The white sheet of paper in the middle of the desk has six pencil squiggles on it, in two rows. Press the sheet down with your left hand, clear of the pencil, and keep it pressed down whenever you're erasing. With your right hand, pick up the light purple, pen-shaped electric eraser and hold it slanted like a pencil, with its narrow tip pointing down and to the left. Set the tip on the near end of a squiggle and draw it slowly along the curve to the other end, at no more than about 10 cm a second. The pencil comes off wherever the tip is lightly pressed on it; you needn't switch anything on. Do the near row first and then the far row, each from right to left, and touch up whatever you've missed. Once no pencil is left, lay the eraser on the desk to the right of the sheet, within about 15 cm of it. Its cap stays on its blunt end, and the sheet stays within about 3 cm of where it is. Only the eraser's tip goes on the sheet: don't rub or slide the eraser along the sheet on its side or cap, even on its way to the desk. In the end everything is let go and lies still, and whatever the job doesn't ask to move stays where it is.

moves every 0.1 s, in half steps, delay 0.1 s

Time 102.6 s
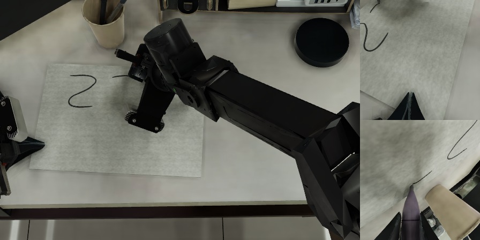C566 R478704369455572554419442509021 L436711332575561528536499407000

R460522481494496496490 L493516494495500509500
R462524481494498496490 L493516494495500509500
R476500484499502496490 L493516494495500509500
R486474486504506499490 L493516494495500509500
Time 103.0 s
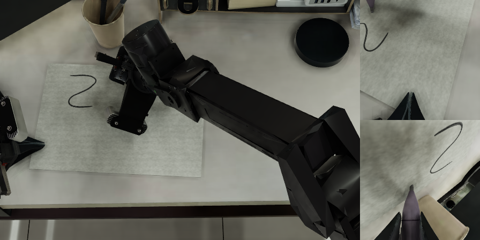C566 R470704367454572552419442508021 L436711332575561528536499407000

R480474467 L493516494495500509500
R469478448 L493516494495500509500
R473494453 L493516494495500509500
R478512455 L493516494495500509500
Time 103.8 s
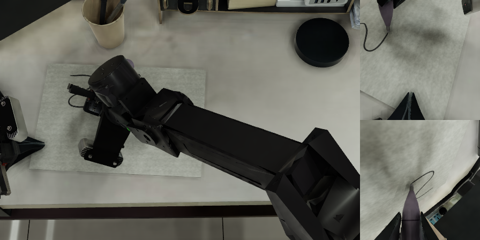C566 R461704352455572552418443508021 L436711332575561528536499407000

R470522490497500497490 L493516494495500509500
R465522494 L493516494495500509500
R464522491496500495490 L493516494495500509500
R475522501498502494490 L493516494495500509500
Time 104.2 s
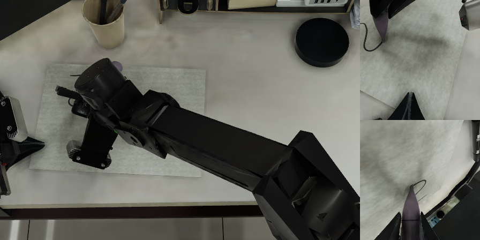C566 R456704352454572553419443508021 L436711332575561528536499407000

R481522512499504492490 L493516494495500509500
R497524525499506492490 L493516494495500509500
R515524533498506490490 L493516494495500509500
R531526529498504490490 L493516494495500509500
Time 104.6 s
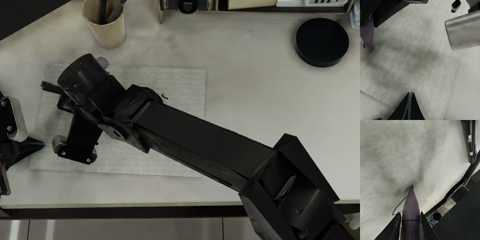C566 R450704355455572553419443508021 L436711332575561528536499407000

R544528525496504491490 L493516494495500509500
R549528519496502491490 L493516494495500509500
R555528515497502488490 L493516494495500509500
R554528517497502488490 L493516494495500509500
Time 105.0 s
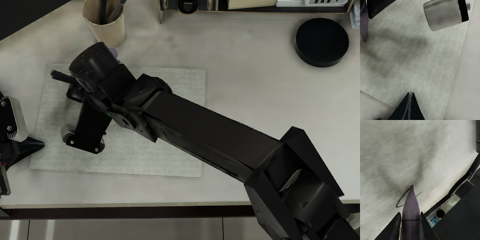C566 R455704360455572553419442509021 L436711332575561528536499407000

R552526518496502491490 L493516494495500509500
R547526522497502493490 L493516494495500509500
R542524524497502493490 L493516494495500509500
R517522521497500493490 L493516494495500509500
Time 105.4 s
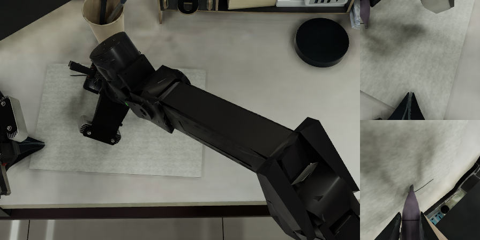C566 R461704364455571553419442509021 L436711332575561528536499407000

R497522519495498493490 L493516494495500509500
R478522509496496495490 L493516494495500509500
R466524496496496495490 L493516494495500509500
R461524488496496495490 L493516494495500509500
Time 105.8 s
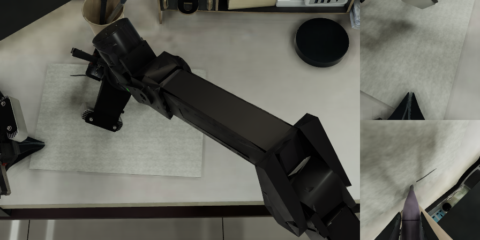C566 R461704369456572554419442510021 L436711332575561528536499407000

R460524486495496493490 L493516494495500509500
R463524489495498493490 L493516494495500509500
R468526489495500493490 L493516494495500509500
R486498497499504496490 L493516494495500509500
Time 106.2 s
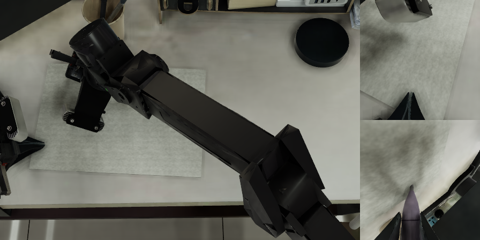C566 R451704369454572552419442507021 L436711332575561528536499407000

R503472503502504499490 L493516494495500509500
R520444496 L493516494495500509500
R529422486 L493516494495500509500
R522442489 L493516494495500509500
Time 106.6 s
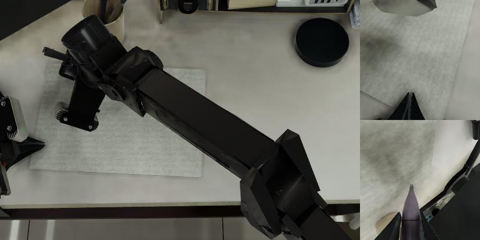C566 R451698367454572552419442508021 L436711332575561528536499407000

R509482496 L493516494495500509500
R506516498 L493516494495500509500
R506518498 L493516494495500509500
R504516499 L493516494495500509500
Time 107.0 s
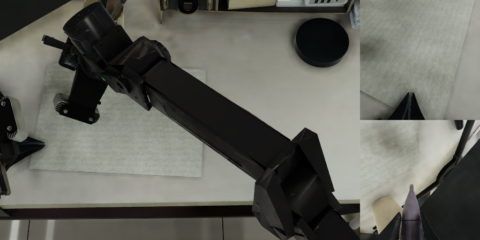C566 R453691367453570554420441507021 L436711332575561528536499407000

R504514499 L493516494495500509500
R502510499 L493516494495500509500
R502508499 L493516494495500509500
R500506500 L493516494495500509500
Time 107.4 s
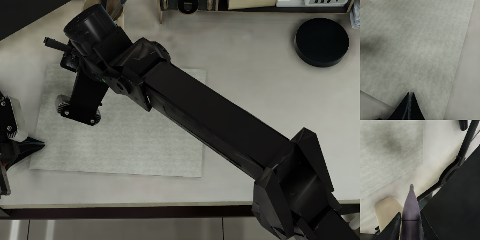C566 R453692367454571554419442508021 L436711332575561528536499407000

L493516494495500509500
L493516494495500509500
L493516494495500509500
R498496501 L493516494495500509500
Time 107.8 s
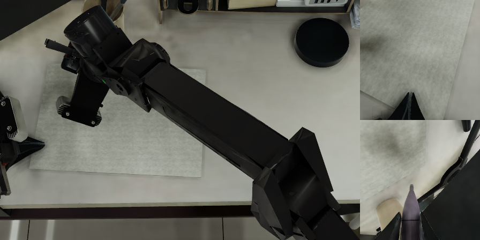C566 R454693367455572553419442508021 L436711332575561528536499407000

R499496498 L493516494495500509500
L493516494495500509500
L493516494495500509500
R499494503 L493516494495500509500
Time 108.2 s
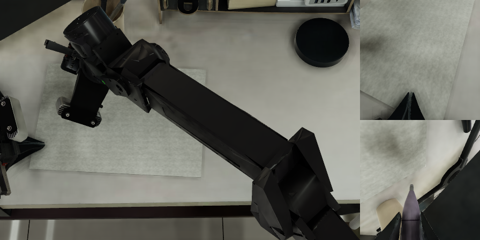C566 R453694366455572553418443508021 L436711332575561528536499407000

R501496502 L493516494495500509500
L493516494495500509500
L493516494495500509500
R501496502 L493516494495500509500
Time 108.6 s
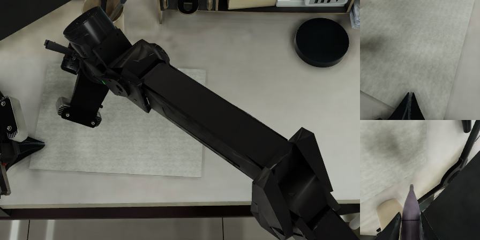C566 R453694366455572553418443508021 L436711332575561528536499407000

R499496503 L493516494495500509500
R528502495 L493516494495500509500
R558510488 L493516494495500509500
R556508489 L493516494495500509500
R556504495 L493516494495500509500
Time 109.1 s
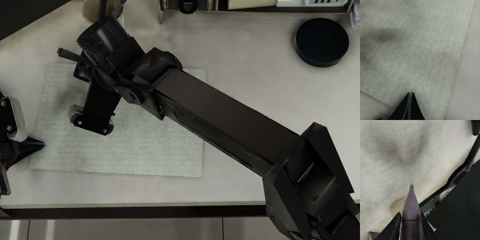C566 R460696364456573553418444510021 L436711332575561528536499407000

R560508489 L493516494495500509500
R552510486 L493516494495500509500
R553508488 L493516494495500509500
R559512485 L493516494495500509500
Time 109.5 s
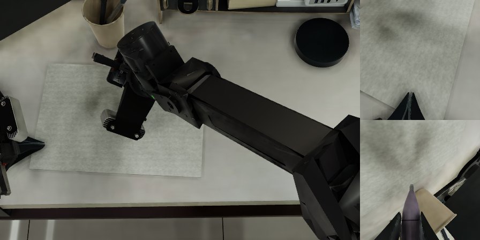C566 R473698362456572554419443510021 L436711332575561528536499407000

R553512488 L493516494495500509500
R555510487 L493516494495500509500
R563510486 L493516494495500509500
R554508485 L493516494495500509500
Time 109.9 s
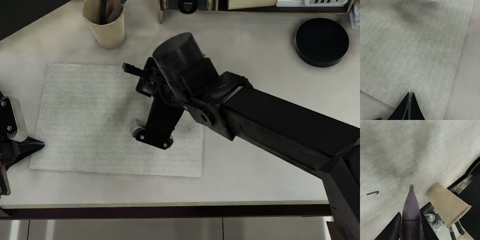C566 R485700359456572554419442510021 L436711332575561528536499407000

R553512488 L493516494495500509500
R559518485 L493516494495500509500
R540536482497496497490 L493516494495500509500
R519550482493496492490 L493516494495500509500
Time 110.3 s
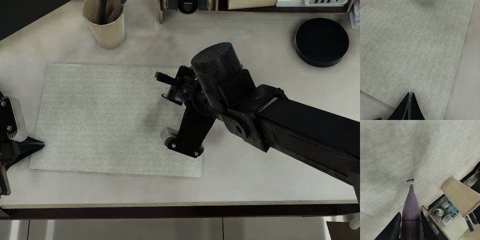C566 R497702356456572554419442510021 L436711332575561528536499407000

R496536491494496496490 L493516494495500509500
R483522496 L493516494495500509500
R482522498 L493516494495500509500
R487522501496500495490 L493516494495500509500
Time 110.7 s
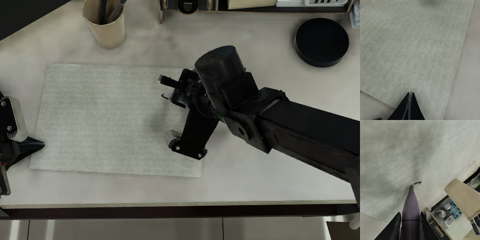C566 R496704357456572554419443509021 L436711332575561528536499407000

R501524504495502493490 L493516494495500509500
R511526506494504491490 L493516494495500509500
R520528503494502491490 L493516494495500509500
R529530497492502490490 L493516494495500509500
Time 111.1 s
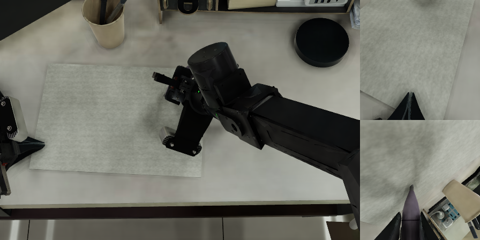C566 R494704358456572554418443509021 L436711332575561528536499407000

R516502498497500497490 L493516494495500509500
R501474497500498504490 L493516494495500509500
R507444486 L493516494495500509500
R517422478 L493516494495500509500
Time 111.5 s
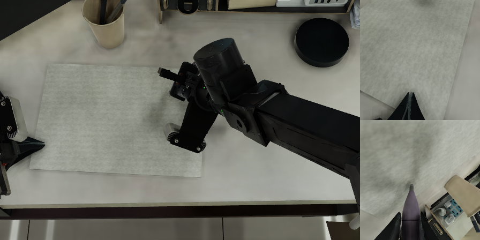C566 R497701359456571555419442510021 L436711332575561528536499407000

R516454481 L493516494495500509500
R507496486495496498490 L493516494495500509500
R503522490494496496490 L493516494495500509500
R502518493497498497490 L493516494495500509500
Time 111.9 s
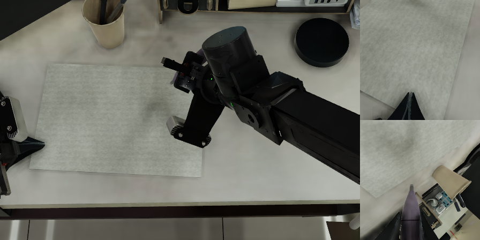C566 R498691357454569556420441509021 L436711332575561528536499407000

R500514494 L493516494495500509500
R501512497 L493516494495500509500
R500510500 L493516494495500509500
R499508498 L493516494495500509500
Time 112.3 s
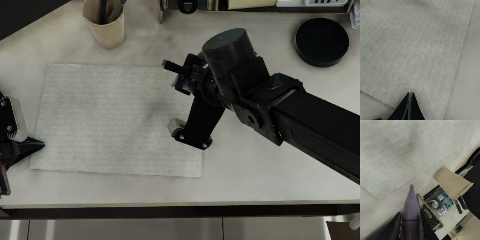C566 R498692357455570555419441509021 L436711332575561528536499407000

L493516494495500509500
L493516494495500509500
L493516494495500509500
R507500495488502503490 L493510494495500509500
R515502490478506504490 L493504494495500509500
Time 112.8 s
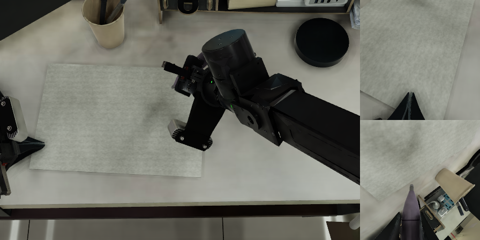C566 R498693356455571554419442509021 L436711332575561528535499407000

R524504484466510507490 L493496494494500507500
R529504480459512510490 L493486494496500506500
R530504477457514511490 L496480495
R528506474456514509490 L498470501
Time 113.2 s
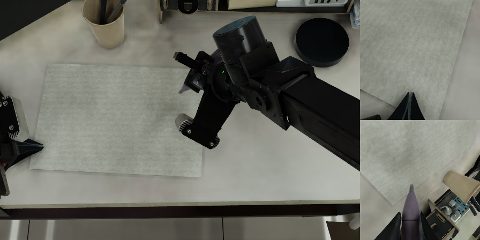C566 R503693354454578542423441525021 L435711331572565525535497406000

R528508472454514509490 L497468503
R528508472452512510490 L497468503
R527508470452512510490 L494468502503500497514
R529510469454514509490 L494468502503500497509
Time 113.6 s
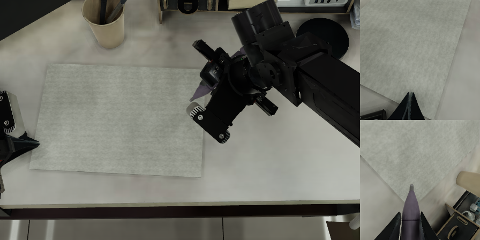C566 R508694351452584525430446546021 L434707331572565525535497407001

R527510470454514509490 L493468503503500497529
R525510471452512510490 L493468503503500497523
R525512471452512510490 L491468504503500497537
R524514467452512510490 L490468502503502497525
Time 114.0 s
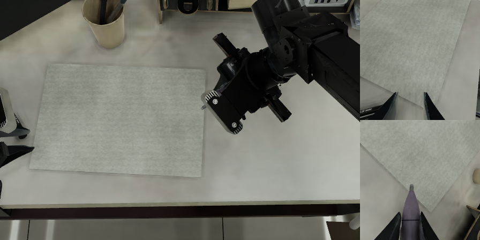C566 R514696348448585507437457565021 L432703331571565525536497407036

R520516469453512512490 L488468503503502497534
R519518471453514512490 L488470503503502497523
R516520474451514511490 L490474502503500497524
R513520473451512511490 L492478501503500497514
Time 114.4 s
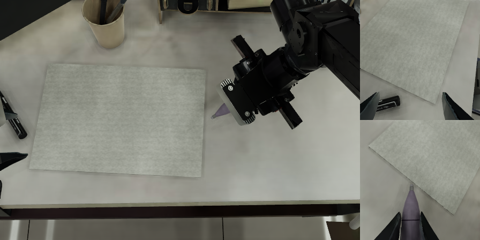C566 R518700345443581490446472579021 L429699332571565526536497407077

R508522476451512513490 L496482501503500497508
R504522477453512512490 L501486504
R501512480467510509490 L503488503
R499506481471508507490 L503488503
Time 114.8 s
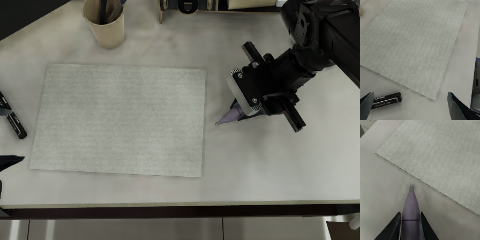C566 R520705344438574476453488587021 L428698332571565526536497407087

R497504486471508509490 L503488503
R497506486472508507490 L501488504
R499504486483504505490 L503490503
R496504489491502504490 L503492503
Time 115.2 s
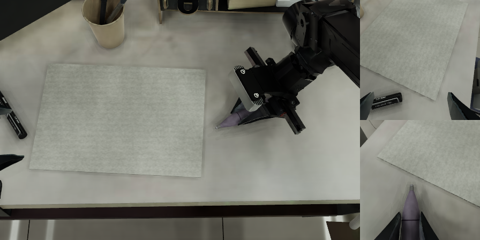C566 R520708343434569469457499590021 L428697332571565526536498407087

R496506489493502503490 L503496501
R496510491493502503490
R496504491492502501490
R496498489490502502490
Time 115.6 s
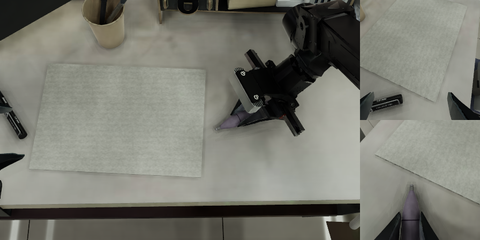C566 R520710343434568469457499590021 L429696332572564526536498407087

R497496488492502501490
R498496490493502503490
R498496490493502503490
R498496490492500501490
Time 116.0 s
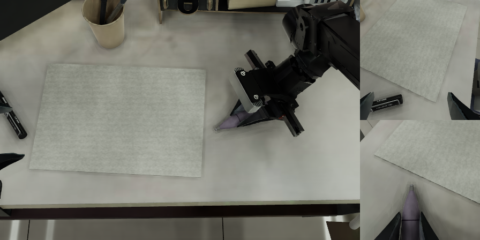C566 R520710343433568469458499591021 L429696332572564526536498407087

R498496490492500501490
R500496494
hold
hold
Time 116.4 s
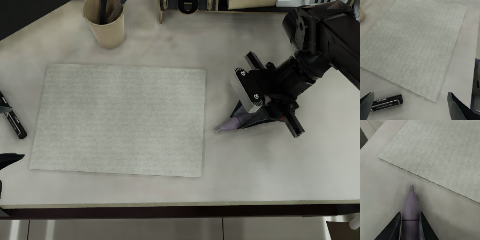C566 R520710342433567467458502591021 L429696332572564526536498407087

hold
hold
R500500500500500500514
R500500500500500500506
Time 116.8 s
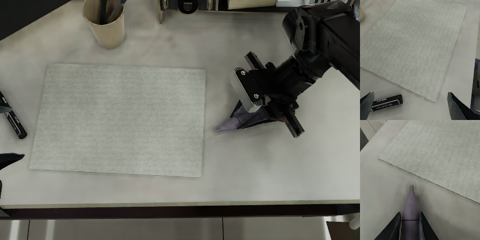C566 R520710341433566467458503591021 L429696332572564526536498407087

R500498500502500499521
R502498499502500499515
R502492499502500499527
R501486502502500499519
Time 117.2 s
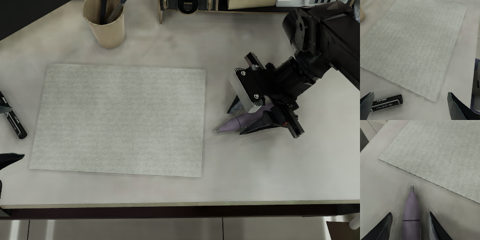C566 R520710341433566467458503591046 L429696332572564526536498407087

R509454505506500489523
R516426509513500478515
R522408511516500470521
R524412506513500467515
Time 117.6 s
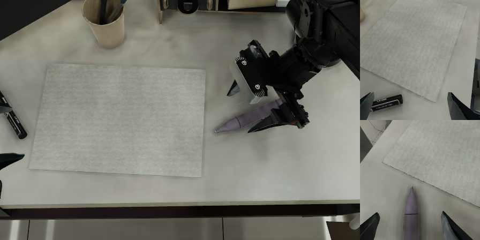C566 R522700343437572471458501591076 L429696332572564526536498407087

R519452499506500476508
R512486497501500487500
R507504497500500494500
R504504500
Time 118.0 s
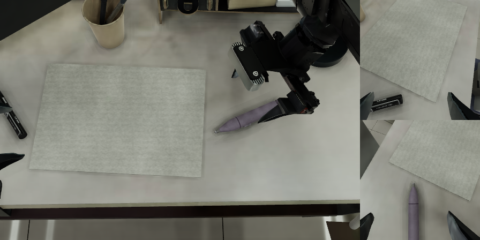C566 R524691344445579473458502591087 L429696332572564526536498407087

R504504500
R504504500
R503504501
hold
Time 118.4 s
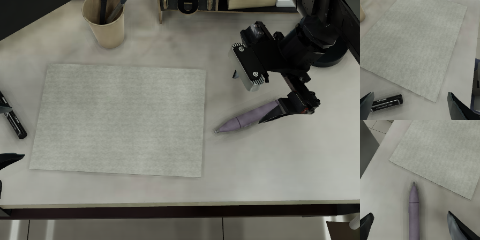C566 R524691344446580473458502591087 L429696332572564526536498407087

hold
hold
hold
hold
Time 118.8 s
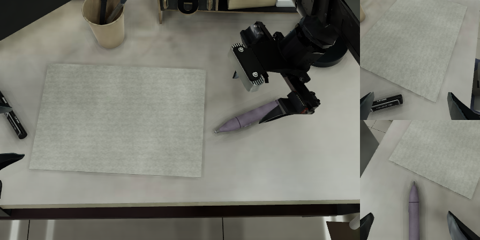C566 R524691344446580473458502591087 L429696332572564526536498407087

hold
hold
hold
hold
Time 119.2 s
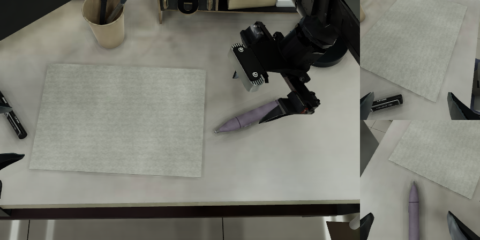C566 R524691344446580474458502591087 L429696332572564526536498407087

hold
hold
hold
hold
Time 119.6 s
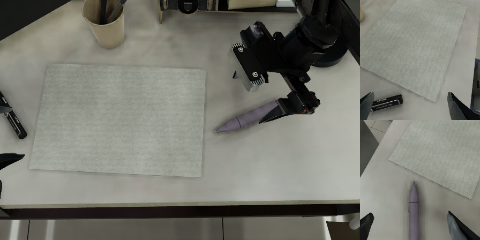C566 R524691344446580474458502591087 L429696332572564526536498407087

done
